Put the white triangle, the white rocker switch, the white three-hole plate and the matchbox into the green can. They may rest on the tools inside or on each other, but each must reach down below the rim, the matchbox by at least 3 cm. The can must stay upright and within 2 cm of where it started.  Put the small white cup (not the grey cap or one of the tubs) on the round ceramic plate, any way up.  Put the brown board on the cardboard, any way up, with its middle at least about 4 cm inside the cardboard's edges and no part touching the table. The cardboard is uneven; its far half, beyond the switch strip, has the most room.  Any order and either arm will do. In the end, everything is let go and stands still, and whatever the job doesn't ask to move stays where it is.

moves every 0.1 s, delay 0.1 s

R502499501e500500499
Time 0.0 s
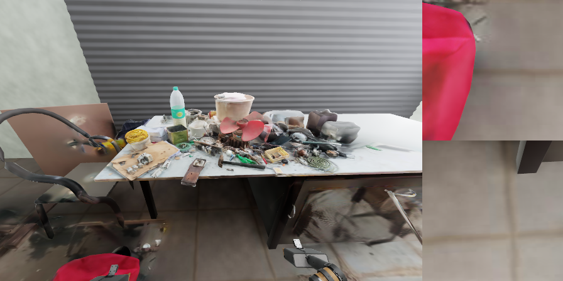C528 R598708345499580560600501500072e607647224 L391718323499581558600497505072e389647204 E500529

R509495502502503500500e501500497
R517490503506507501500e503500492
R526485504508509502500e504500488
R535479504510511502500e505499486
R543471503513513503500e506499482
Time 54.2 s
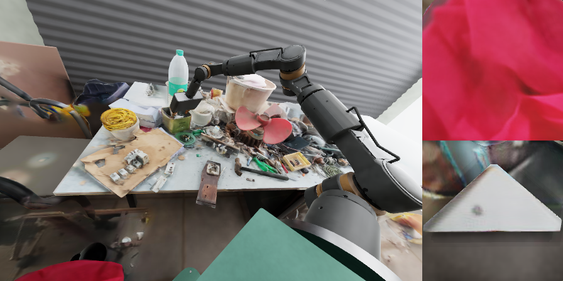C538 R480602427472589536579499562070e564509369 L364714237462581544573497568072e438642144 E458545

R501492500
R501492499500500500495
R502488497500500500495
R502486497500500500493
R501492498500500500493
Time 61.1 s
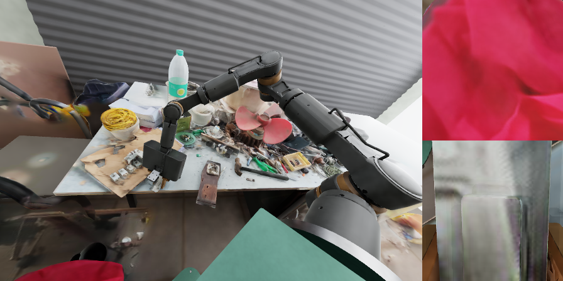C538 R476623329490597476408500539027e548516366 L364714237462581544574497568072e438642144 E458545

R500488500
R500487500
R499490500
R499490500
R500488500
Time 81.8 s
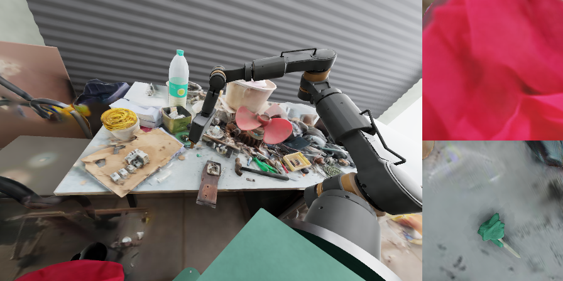C538 R508605372491599508532496595073e587508371 L364714237462581544574497568072e438642145 E458545

R541502449495481493500e519501499
R532500463497486495500e515500499
R519499479498492497500e508500499
R507500492499497499500e503500500
hold
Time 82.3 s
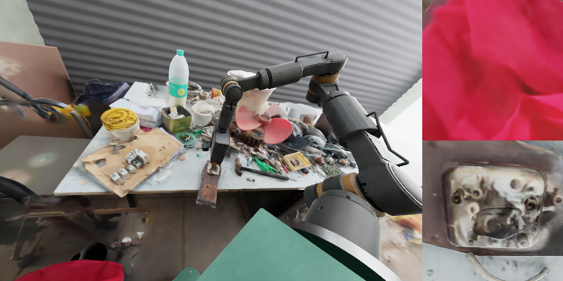C538 R525606352501600500505500600073e595508370 L364714237462581544574497568072e438642144 E458545

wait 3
R502505500
R504511499
R504513499
R504513499
R505513499
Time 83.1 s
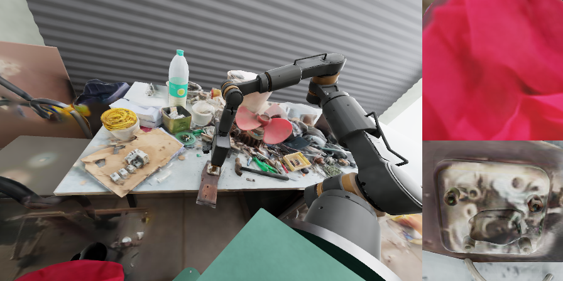C538 R526609352500600500505500600073e595509371 L364714237462581544574497568072e438642144 E458545

R505513498
R504513499
R502513499
R501511499
R501511500
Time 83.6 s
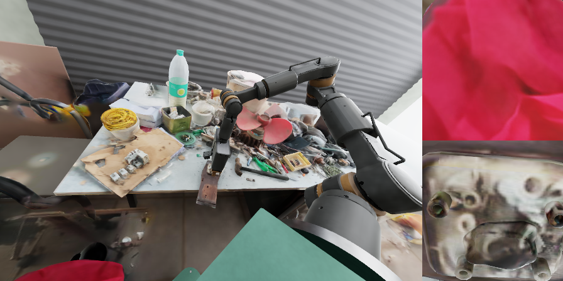C538 R528616352500600500506500600073e594512372 L364714237462581544574497568072e438642144 E458545

R500510500
R500510499
R501506500500501500460
R501502500500501500460
R500500500500500500460
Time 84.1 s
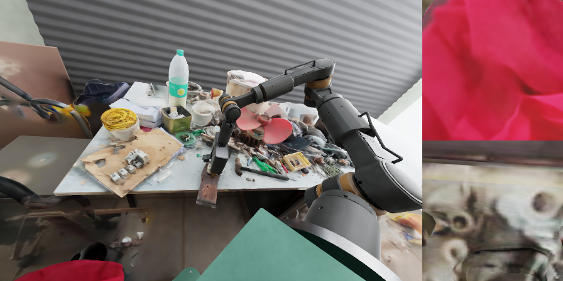C538 R528621352500600500507500600060e593513373 L364714237462581544574497568072e438642144 E458545

R500500500500500500460
R500500500500500500460
R500500500500500500460
R500495499
R500488498500501500490
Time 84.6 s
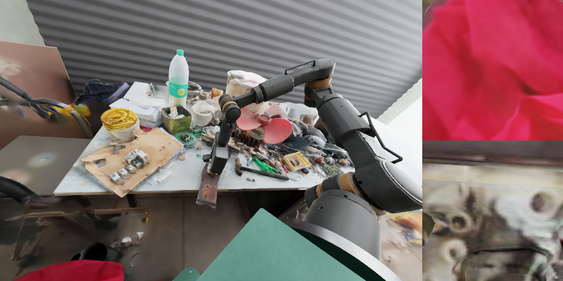C538 R528620352500600500507500600057e593513373 L364714237462581544574497568072e438642144 E458545

R501488498
R499492498500509500490
R499496497500516500490
R499498496500517500490
R499498496500518500490
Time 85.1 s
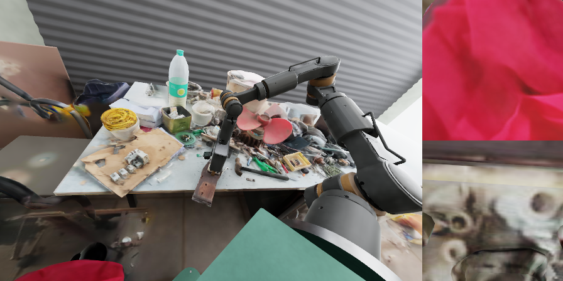C538 R528616350501600500524500597057e594511372 L364714237462581544574497568072e438642144 E458545

R500498496500517500490
R500499495500517500490
R499499495500518500490
R499499495500517500490
R500499495500517500490
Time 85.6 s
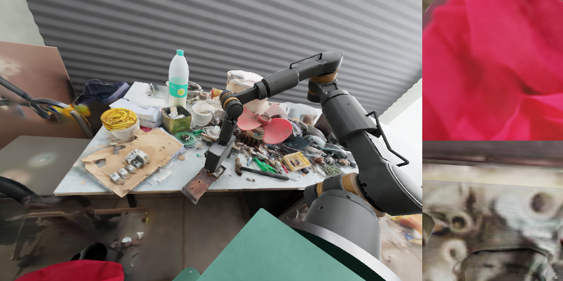C538 R528616348501600500556500583057e592508370 L364714237462581544574497568072e438642144 E458545

R500498495500518500490
R499498495500517500490
R499499495500517500490
R500499495500517500490
R500499496500517500490
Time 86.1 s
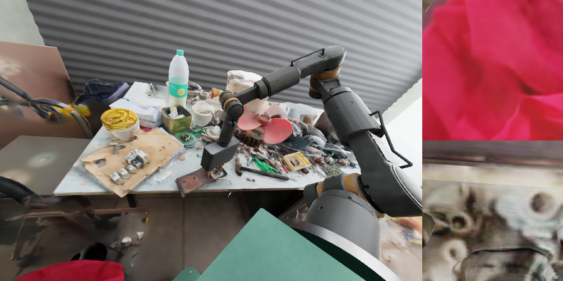C538 R527615345501600499581500559057e590504368 L364714237462581544574497568072e438642144 E458545

R499498495500518500490
R499498495500518500490
R500499496500517500490
R500499496500517500490
R500499495500517500490
